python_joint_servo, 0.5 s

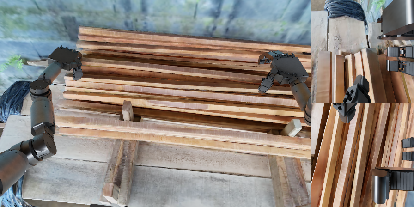R joints -49 63 -153 69 124 27 106, 695 -350 251, 8 18 -98, -94 34 -2, 124, tips -60 -28 152, -102 -168 146, -78 -189 142, -6 -90 64. L joints -125 -77 -121 39 -67 -28 -81, 687 522 166, -24 0 -97, 88 43 -22, 55, tips -59 79 132, -66 140 126, -44 166 129, -11 105 33. Camera 48 53 1041, 51 6 -86, 12 -99 0
right.servo_j([-0.852, 1.103, -2.665, 1.206, 2.172, 0.474, 1.844])
right.gripper.move(0.124)
right.move_thumb(-0.060, -0.028, 0.152)
right.move_index(-0.102, -0.168, 0.146)
right.move_middle(-0.078, -0.189, 0.142)
right.move_ring(-0.006, -0.090, 0.064)
left.servo_j([-2.177, -1.348, -2.104, 0.674, -1.168, -0.493, -1.409])
left.gripper.move(0.055)
left.move_thumb(-0.059, 0.079, 0.132)
left.move_index(-0.066, 0.140, 0.126)
left.move_middle(-0.044, 0.166, 0.129)
left.move_ring(-0.011, 0.105, 0.033)

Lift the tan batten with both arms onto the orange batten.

right.move_middle(-0.078, -0.190, 0.142)
left.servo_j([-2.207, -1.339, -2.103, 0.591, -1.221, -0.477, -1.340])
left.gripper.move(0.058)
left.move_thumb(-0.058, 0.080, 0.131)
left.move_middle(-0.044, 0.165, 0.129)
left.move_ring(-0.011, 0.105, 0.032)
